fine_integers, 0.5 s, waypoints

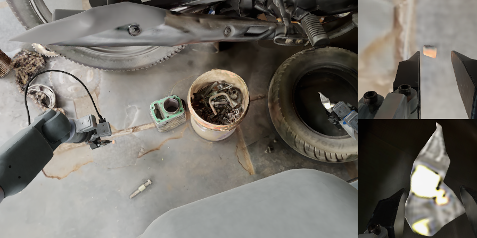R 287 -632 63, 63 -15 -76, 35 -83 44, 42. L 424 204 69, -1 -35 -94, -100 2 0, 24. Camera 111 35 1190, 26 -8 -96, -31 -95 0
28714,-63192,6330,25867,7003,8625,4226,42433,20362,6936,20029,-20529,3622,2380

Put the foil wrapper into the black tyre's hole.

29395,-64190,4561,25713,6993,8501,0,42835,20676,5671,20131,-20469,3615,2304
